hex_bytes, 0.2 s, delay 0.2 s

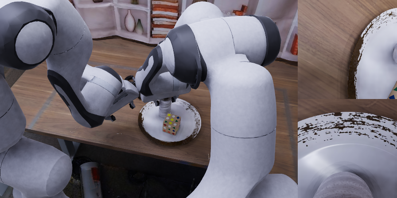R 66 816 771, 0 100 0, 95 0 30, 56. L -100 770 674, 48 87 15, 83 -50 26, 76. Camera 897, 0 72 69, 100 0 0

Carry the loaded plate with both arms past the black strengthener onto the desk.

800802790800800800166800800800800800800000
